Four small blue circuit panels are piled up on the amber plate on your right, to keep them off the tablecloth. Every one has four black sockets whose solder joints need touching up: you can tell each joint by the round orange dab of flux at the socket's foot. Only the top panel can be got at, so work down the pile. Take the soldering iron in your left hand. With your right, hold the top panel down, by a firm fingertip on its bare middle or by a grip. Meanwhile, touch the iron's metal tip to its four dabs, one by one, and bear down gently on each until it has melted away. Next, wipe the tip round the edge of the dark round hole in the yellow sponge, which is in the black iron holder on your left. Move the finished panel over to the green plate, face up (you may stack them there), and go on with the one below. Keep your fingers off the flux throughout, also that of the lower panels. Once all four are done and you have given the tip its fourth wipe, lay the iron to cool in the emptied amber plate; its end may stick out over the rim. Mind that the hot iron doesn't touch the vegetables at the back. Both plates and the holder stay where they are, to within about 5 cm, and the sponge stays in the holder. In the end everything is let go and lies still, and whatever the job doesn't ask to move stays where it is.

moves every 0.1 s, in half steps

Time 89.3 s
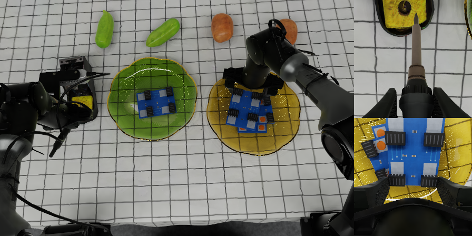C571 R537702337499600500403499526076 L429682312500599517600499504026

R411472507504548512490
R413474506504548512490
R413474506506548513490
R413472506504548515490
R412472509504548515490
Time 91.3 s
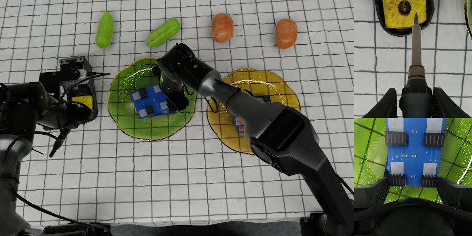C571 R485707340485598512463483591076 L429682312500599517600499504026

R502498503
R504502505
R504508505499502498490
R505508503
R505506503
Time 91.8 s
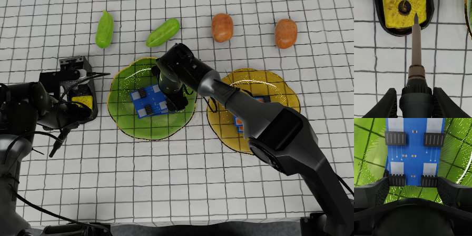C571 R485707340485598512463483591076 L429682312500599517600499504026

R506506501
R506506501
R506506501
R506506501
R504506499
R504506502
R503504500
R503504500
R503504500
R503504500
R503504500
R503504500
R503504500
R503504500
R503504500
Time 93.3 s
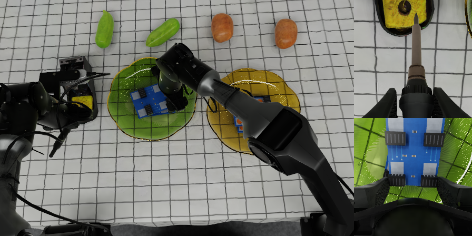C571 R485707340485598512463483591076 L429682312500599517600499504026

R503504500499500498517
R503504500499500498517
R503502500499500498512
R500492500
R497486500
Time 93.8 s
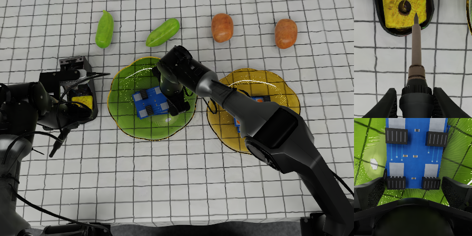C571 R486712340488599510463486592092 L429682312500599517600499504026

R496472501505498503500
R496476501
R496478501
R495480504
R497488502
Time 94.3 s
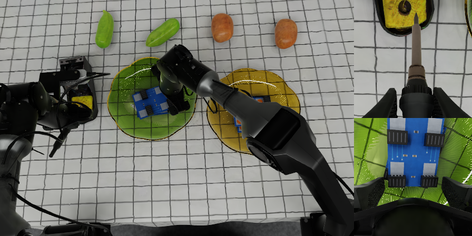C571 R486709340487598511463485591092 L429682312500599517600499504026

R498492501
R498496501
hold
hold
hold
R500480500502500503500
